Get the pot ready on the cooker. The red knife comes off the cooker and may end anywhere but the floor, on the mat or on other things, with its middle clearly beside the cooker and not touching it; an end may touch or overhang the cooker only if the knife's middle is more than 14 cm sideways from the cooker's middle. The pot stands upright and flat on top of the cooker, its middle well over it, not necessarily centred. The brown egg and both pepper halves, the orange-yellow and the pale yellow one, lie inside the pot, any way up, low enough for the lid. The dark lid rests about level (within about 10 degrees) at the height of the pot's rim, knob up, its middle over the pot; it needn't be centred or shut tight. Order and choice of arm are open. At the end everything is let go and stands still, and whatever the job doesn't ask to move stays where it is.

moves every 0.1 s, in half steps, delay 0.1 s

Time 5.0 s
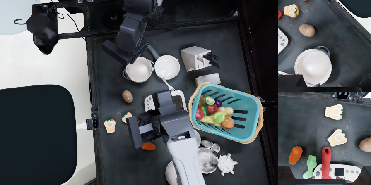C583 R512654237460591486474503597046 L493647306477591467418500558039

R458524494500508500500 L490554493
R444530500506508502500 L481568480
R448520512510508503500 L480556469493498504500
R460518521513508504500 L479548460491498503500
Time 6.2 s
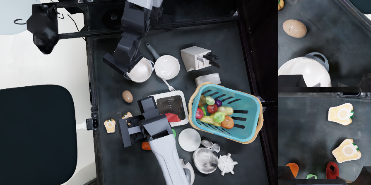C583 R504669232462591483476508597046 L489665304476592469419499559039

R493496523510504503495 L498502487496498501495
R496496522510504503492 L500502487496498501492
R495496517508504502492 L499500489498498499492
R497496518508504502492 L500500492498498499492
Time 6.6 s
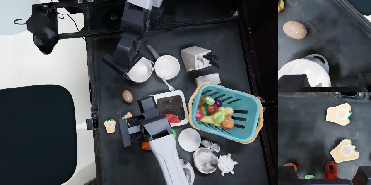C583 R503669233461591484476507597033 L489666303475591468419499559026

R498494514508504502492 L502500494498498499492
R498494514506504502492 L501496496498498499492
R497494510506502502492 L501496496498498499492
R499494502502502501494 L502498499500498500495
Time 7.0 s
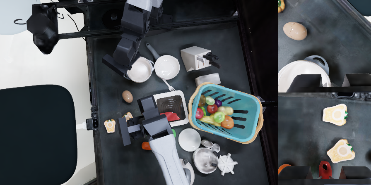C583 R503669234460591487478504597018 L488666302475591467419499558011

R499494502502500501492 L502498499500500500495
R502494501500500500495 L502498499500500500495
R500494500500500500495 L500498500500500500495
R500494500501500498496 L500498500500502500495
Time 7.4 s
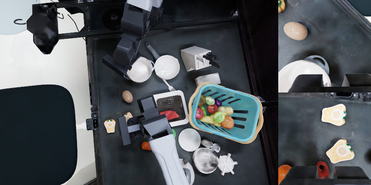C583 R502669235460591487478504597002 L488666302475591467419499558007

R500494500 L500498500500500500506
R502494501
R502494501
R501478498500500500506
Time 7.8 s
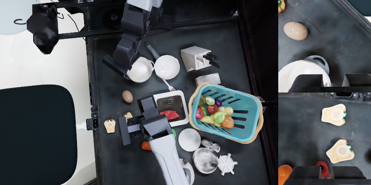C583 R502669235460591487478504598000 L488666302475591467419499558007

R499462498
R493434489502502501500
R486408485502506501500
R482400484504508501500
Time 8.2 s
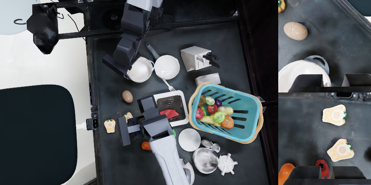C583 R503666234461591487479505598000 L488666302475591467419499558007

R466416467501522502500 L500480500
R456440447499534502500 L500464500
R456472439496540501500 L500434500
R455494449496540501500 L501412498
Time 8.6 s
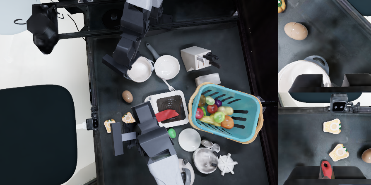C583 R499653228460591493489503599000 L488664302476592468419499558007

R457506470499540502500 L502400501
R460510480503542503500 L516416482498494499500
R459506477505544504500 L533438468502486499500
R458498479507540504500 L542458458505482497500
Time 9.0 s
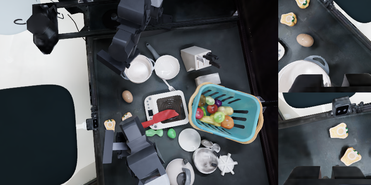C583 R494653220461592497507506600000 L488650298475590464418500557007

R455494482507538504500 L545480447507482496500
R457496485507538504500 L543494440507482498500
R460500480505540504500 L544500432507482498500
R471502487505530504500 L531498453504488499500
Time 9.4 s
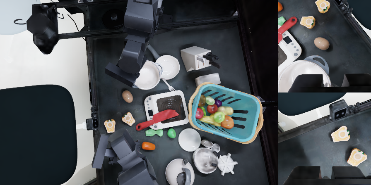C583 R488653214462592506524504597000 L495646288480591463411499546007

R471504487505530504500 L528496448500488500500
R467506486505532504500 L533494441500486500500
R463510476503534503500 L542494423500480500500
R468506482503526505500 L533496441500486500500
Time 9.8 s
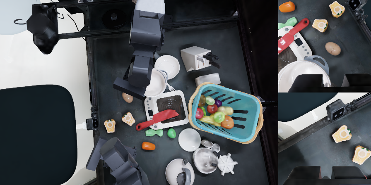C583 R485653210465593512539503592000 L500646279484591462407499538007

R471522485505524506500 L531498445500484500500
R474540488505526506500 L533496439500482500500
R472556483505526504500 L543496419500476500500
R473542492503520503500 L537498440500480500500
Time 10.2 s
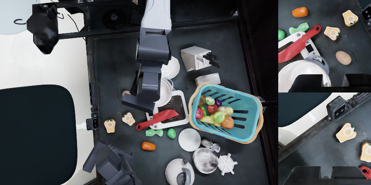C583 R482657206467593516549502587000 L505646269486591461405499530007

R474530503505512506500 L533504452502482499500
R479522514506508508500 L529508461502484499500
R486528512505504506500 L529508452502482499500
R492532506 L532510457502482499500
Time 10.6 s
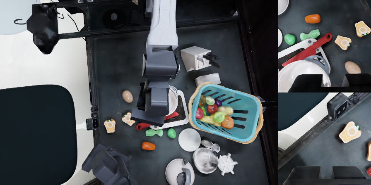C583 R480661204467592520554502584000 L509646260490591460403499522007

R492530506 L528508464502484499500
R492528506 L522506475502488499500
R493526504 L518506481502490499500
R495524503 L517508484502490499500
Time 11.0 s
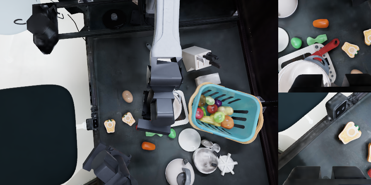C583 R479662205466592521555501583000 L512647255492591459401499516007

R496524501 L517510484502490499500
R498524501 L518512482502492499500
R498522499 L518512481502492499500
R498520499 L518510482502492499500
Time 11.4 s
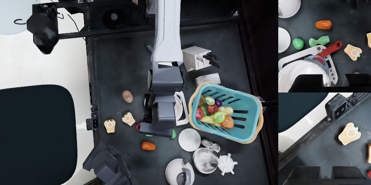C583 R479663205466591522555501583000 L514648253493591459401499514007

R499516498 L516508488502492499500
R501510498 L512504493502494499500
L509504497
L509504497
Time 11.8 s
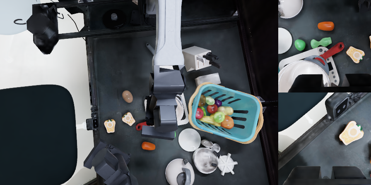C583 R479665205467592521555501583000 L515648251494591459401499512007

L509506498
L509506498
L506504500
hold
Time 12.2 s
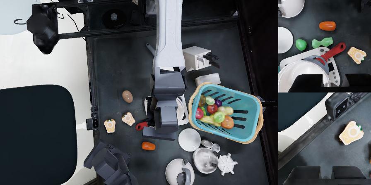C583 R479665205467592521555501583000 L516649251495591460401499510007

hold
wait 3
R505498504500494500500 L492498514
R510496509500490500500 L483498528
R518494518499478498500 L469496555
